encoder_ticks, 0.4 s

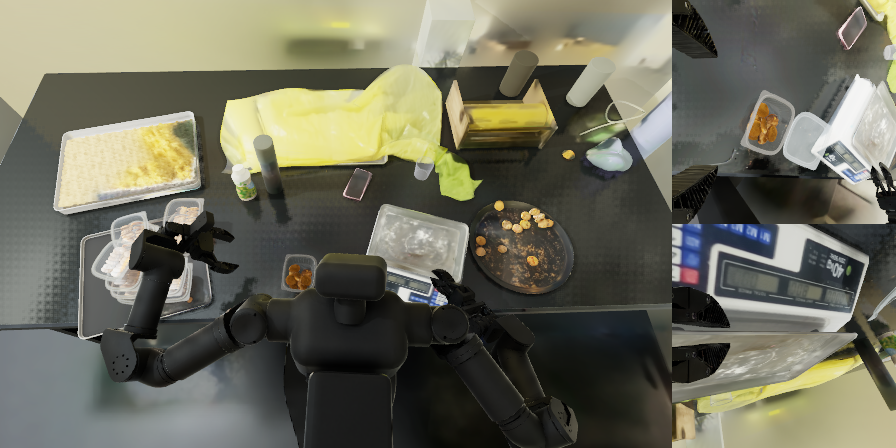R joints 76 -36 -39 -127 30 -31 2, 250 -316 116, 79 45 -41, 51 -14 85, 16. L joints 54 58 63 -128 30 33 -85, 265 363 212, 10 -66 -74, -94 -32 16, 105. Camera -190 31 1327, 46 1 -89, 3 -100 1
2911,1640,1610,607,2387,1699,2073,16,2659,2710,2767,594,2386,2423,1078,105

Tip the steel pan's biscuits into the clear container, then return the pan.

2961,1675,1556,620,2389,1631,2051,27,2659,2710,2767,594,2386,2423,1078,105
